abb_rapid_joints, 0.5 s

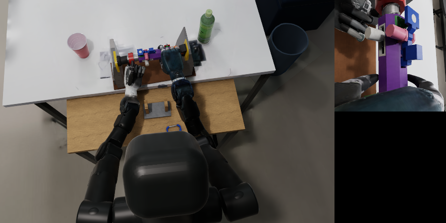R joints -44 4 4 14 -81 10 15, 612 -32 197, 60 51 -62, 71 3 71, 41, tips -20 93 157, -25 154 172, -25 101 110, -42 106 103, -57 111 98. L joints -43 5 -29 45 -78 -25 -9, 606 85 202, 38 -22 90, 93 9 -37, 46, tips 7 88 166, 3 145 183, 26 102 112, 42 102 104, 58 110 101. Camera 7 -12 1219, 32 -2 -95, -11 -99 -1
T_ROB_R: MoveAbsJ [-44.1,4.0,4.1,14.3,-80.7,10.4,14.9], vmax, fine, tool0;
T_ROB_R: g_MoveTo 41.0;
T_ROB_R: Set_thumb [-19.7,92.7,157.5];
T_ROB_R: Set_index [-25.0,153.9,172.5];
T_ROB_R: Set_middle [-24.8,100.7,109.6];
T_ROB_R: Set_ring [-41.7,105.6,103.0];
T_ROB_R: Set_little [-57.1,111.3,97.9];
T_ROB_L: MoveAbsJ [-43.2,5.3,-28.9,44.9,-78.3,-25.4,-9.0], vmax, fine, tool0;
T_ROB_L: g_MoveTo 46.1;
T_ROB_L: Set_thumb [6.7,87.5,166.0];
T_ROB_L: Set_index [3.5,144.9,182.7];
T_ROB_L: Set_middle [26.0,101.9,112.2];
T_ROB_L: Set_ring [42.1,102.5,103.6];
T_ROB_L: Set_little [57.8,109.6,101.0];

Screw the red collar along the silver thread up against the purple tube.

T_ROB_R: g_MoveTo 0.0;
T_ROB_R: Set_thumb [-19.4,92.4,157.6];
T_ROB_R: Set_index [-25.0,153.7,172.5];
T_ROB_L: MoveAbsJ [-43.1,5.2,-29.1,46.0,-78.3,-25.9,-9.9], vmax, fine, tool0;
T_ROB_L: g_MoveTo 75.0;
T_ROB_L: Set_thumb [6.7,82.4,166.7];
T_ROB_L: Set_index [2.3,158.8,184.2];
